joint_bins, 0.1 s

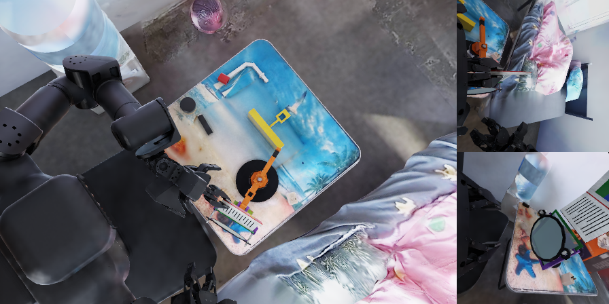R joints -36 -85 136 -115 -75 -46 14, 127 -247 149, 50 71 -49, 37 -69 -62, 59. L joints -42 24 -53 -134 79 68 29, 308 -140 380, 30 -79 -53, -95 -32 -6, 8. Camera 313 -153 1497, 7 9 -99, 78 -62 0

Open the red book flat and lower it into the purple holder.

128 128 128 128 128 128 128 146 130 130 125 127 122 125 125 0
